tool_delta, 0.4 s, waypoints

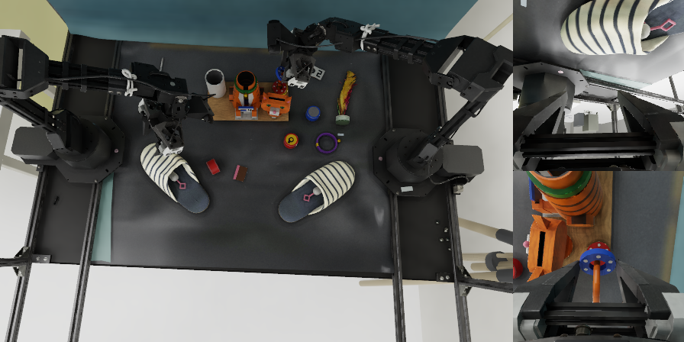R 87 835 491, -41 91 0, 0 0 100, 43. L -262 808 270, -49 82 -29, 49 -1 -87, 60. Camera 943, 1 97 23, 100 -1 0

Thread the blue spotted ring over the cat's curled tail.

R500501498500500500516 L515510482500500500501
